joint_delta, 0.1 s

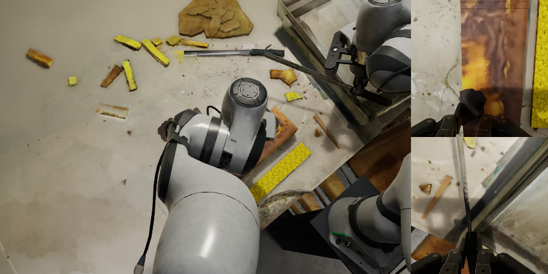R joints 42 -37 -75 -151 -55 112 -21, 280 -539 136, -25 -15 -96, 51 -86 0, 17. L joints -43 23 -8 -117 6 139 33, 380 -148 89, 0 2 -100, -100 -4 0, 25. Camera 233 58 943, 24 -19 -95, -61 -79 0

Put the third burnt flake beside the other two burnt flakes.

R500500500500500500500483 L501501499500495505502499
